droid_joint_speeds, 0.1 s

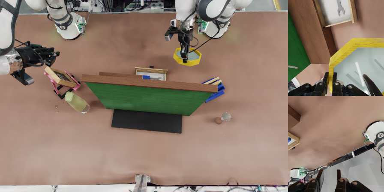R joints -119 -28 106 -90 40 53 29, 426 -383 395, -64 35 -68, -57 -81 13, 26. L joints -84 -19 35 -150 55 133 19, 365 246 219, 48 14 -86, -84 35 -41, 8. Camera 870 30 1042, -34 -1 -94, 0 100 -2

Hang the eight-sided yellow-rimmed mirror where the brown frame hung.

[0.00, 0.00, 0.00, 0.00, 0.00, 0.00, 0.00, 0.70, 0.16, 0.00, -0.34, 0.16, 0.76, -0.15, -0.86, 1.00]
